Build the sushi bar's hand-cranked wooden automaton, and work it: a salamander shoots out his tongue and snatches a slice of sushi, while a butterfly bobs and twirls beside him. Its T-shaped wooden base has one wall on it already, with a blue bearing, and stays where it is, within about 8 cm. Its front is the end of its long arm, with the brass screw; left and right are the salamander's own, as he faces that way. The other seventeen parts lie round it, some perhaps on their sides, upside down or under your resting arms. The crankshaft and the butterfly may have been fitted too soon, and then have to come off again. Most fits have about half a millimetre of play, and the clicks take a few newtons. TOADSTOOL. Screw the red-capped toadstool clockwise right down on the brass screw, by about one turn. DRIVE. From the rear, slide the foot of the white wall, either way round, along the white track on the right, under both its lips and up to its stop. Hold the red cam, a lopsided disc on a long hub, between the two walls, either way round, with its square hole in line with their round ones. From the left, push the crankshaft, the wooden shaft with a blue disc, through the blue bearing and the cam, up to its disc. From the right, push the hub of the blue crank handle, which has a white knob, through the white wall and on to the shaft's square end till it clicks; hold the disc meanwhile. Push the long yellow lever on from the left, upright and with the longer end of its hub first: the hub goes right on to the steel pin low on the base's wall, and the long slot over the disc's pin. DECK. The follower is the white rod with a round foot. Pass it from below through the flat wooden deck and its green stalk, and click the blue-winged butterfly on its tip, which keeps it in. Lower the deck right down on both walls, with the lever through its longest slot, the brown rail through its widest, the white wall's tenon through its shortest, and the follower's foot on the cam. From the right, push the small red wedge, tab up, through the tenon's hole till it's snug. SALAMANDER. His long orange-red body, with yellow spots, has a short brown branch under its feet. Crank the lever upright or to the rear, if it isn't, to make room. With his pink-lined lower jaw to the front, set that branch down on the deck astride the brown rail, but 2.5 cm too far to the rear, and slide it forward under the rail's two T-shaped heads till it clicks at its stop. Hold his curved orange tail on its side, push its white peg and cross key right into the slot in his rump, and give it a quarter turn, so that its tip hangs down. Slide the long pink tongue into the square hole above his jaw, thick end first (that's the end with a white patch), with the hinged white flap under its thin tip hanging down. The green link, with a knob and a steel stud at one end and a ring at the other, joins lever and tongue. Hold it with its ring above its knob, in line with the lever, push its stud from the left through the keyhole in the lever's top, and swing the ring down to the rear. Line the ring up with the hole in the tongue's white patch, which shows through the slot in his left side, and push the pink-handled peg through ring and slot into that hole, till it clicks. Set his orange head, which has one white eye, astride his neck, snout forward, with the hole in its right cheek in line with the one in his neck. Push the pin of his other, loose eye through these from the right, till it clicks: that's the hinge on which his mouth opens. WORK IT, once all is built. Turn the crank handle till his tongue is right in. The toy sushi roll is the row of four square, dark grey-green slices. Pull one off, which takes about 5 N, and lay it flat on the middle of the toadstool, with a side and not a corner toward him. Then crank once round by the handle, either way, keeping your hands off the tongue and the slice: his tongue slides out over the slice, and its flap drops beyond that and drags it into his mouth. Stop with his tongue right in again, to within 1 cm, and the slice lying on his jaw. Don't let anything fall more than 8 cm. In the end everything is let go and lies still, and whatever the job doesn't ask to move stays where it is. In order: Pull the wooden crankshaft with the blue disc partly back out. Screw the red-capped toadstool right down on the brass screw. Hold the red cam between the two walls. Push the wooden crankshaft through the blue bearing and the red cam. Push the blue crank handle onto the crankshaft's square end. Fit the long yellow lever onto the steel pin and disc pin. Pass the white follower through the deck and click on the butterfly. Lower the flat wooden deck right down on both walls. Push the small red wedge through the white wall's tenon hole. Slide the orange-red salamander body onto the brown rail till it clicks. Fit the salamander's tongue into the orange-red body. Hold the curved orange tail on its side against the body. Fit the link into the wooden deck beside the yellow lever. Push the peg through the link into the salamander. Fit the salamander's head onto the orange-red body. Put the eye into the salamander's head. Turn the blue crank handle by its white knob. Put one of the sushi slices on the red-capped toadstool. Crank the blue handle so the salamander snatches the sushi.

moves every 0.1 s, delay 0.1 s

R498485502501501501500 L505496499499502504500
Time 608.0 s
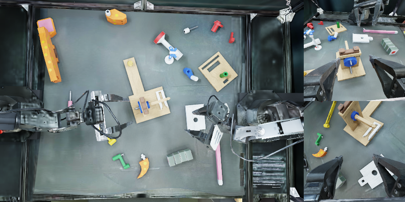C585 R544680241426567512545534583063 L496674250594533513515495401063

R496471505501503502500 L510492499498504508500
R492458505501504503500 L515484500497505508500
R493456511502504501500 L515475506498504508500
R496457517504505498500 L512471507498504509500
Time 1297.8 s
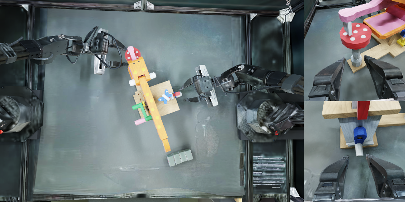C585 R542699265426562473468503595035 L493693298591542494492503400040

R493499503 L507508497
R493499502 L507508496
R492500502 L507509497
R491502501501499501500 L508510496
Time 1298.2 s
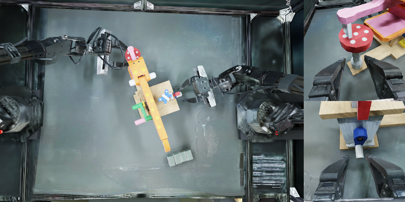C585 R540700265426562473468503595035 L495694298591542494492503400040

R493500502 L506508496
R495498503 L504507496
R496497503501500501465 L502507497500501501460
R496497503501500501465 L501507497500501501460
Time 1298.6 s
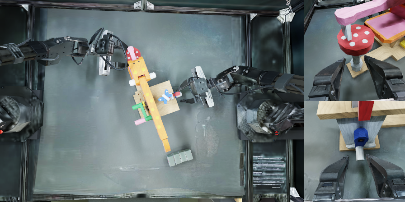C585 R539701265427562473468503595021 L496694298591542494492502400025

R496497503501500501480 L501506497500501501475
R496497503501500501486 L500507499500500501484
R497497502500500501486 L500505500500500501484
R498498502500500501486 L500505499500500501484
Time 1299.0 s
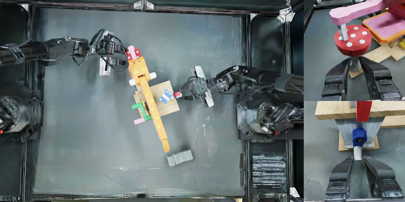C585 R539701265427562473468503595014 L497694297591542493491503400016

R498497501 L500505499
R498497502 L499505500
R499498501 L500504500
R499498501 L499505500
R498498501 L500505500
R499498501 L500505500
R498498501 L500504500
R499498501 L499505500
R499498501 L499505499
R499498501 L499505500
R499499501 L499505500
R499498501 L499505499
L499505499
L499504499
L500504500
L499505499
R498500505500501501490 L499505500
R496500509500502501490 L499506500
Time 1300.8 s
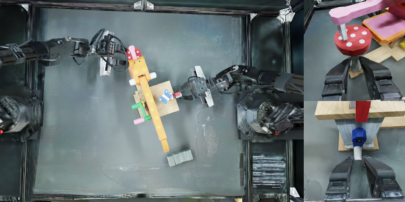C585 R539701265426562473467503594014 L497694297591541493491503400016

R496500512 L499506500
R496499515500503501490 L498507499
R497498514 L498507499
R498499509 L498507498
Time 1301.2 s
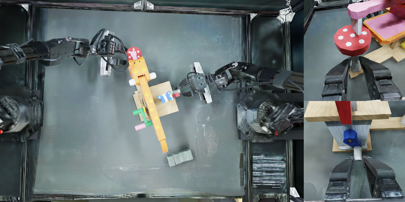C585 R537699270424560475470502595014 L498694298591541493491503400016

R500500506 L498507498
R500500505 L497507499
R500499506 L497507499
R499497507 L497508499
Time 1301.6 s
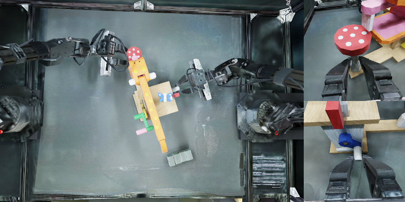C585 R536698271425560473469503595014 L498694298591541493491503400016

R499494508501500499490 L497507498
R499492508 L498507498
R499491507 L498507498
R499492506 L497507499
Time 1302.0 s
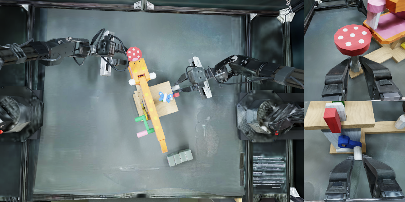C585 R536695272425560472468504595014 L498694298591541493491503400016

R500492504 L497507499
R499491503502500500490 L497508499
R500490502 L498507498
R501491501 L498507498
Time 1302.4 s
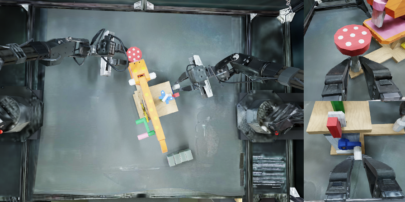C585 R535692272425560472467503594014 L498694298591541493491503400016

R500494501 L497507499
R500495500 L497507499
R501495499 L497507499
R501495499 L497508498
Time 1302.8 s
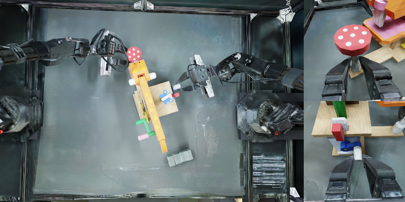C585 R536690272425560471467503594014 L498694298591541493491503400016

R501498501501501499490 L498507498
R502501502 L498507498
R502503502 L497507499
R502502502 L497507499
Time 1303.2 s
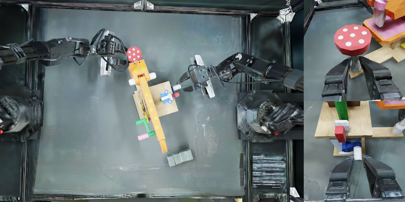C585 R536689271425560471466503594014 L498694298591541493491503400016

R502503502 L497507499
R501502502 L498507498
R502503502 L498507498
R502503502 L497507499
R501502502 L497507499
R502502502 L497507499
R502502502 L497507498
R502502500 L498507498
R501502501 L498507498
R501501501 L497507499
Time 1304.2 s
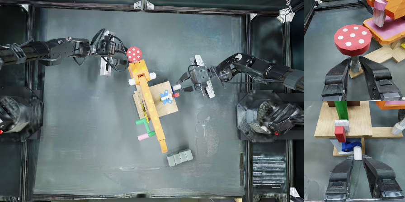C585 R536689272425560472467502594014 L498694298591541493491503400016

R502502501 L497507499
R502501501 L497507499
L498507498
R501501500 L498507498
L498507498
R501501501 L497507499
L497507499
L497507498
L498507498
R501501500 L499504499
R501500500 L499502500500500500490
R501500500500500500520 L499502500500500500522
R501501499500500499520 L499502500500500501522
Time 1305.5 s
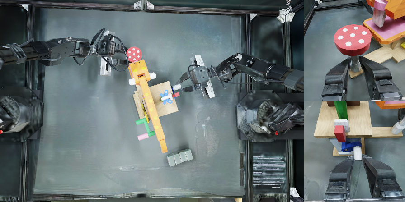C585 R536690272425561473467502594018 L498695298591541494491504400020

R500501498500499500515 L499501499500500501517
R499501494 L501497499
R498500493 L501497499
R499501494 L501497498
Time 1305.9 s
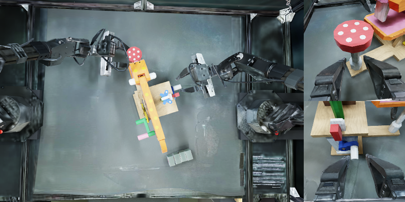C585 R536689273425561474469503595033 L497696298590543494492504400037

R499501495 L501497498
R505497498 L494493499
R509493501 L488490500
R511491503 L484488501
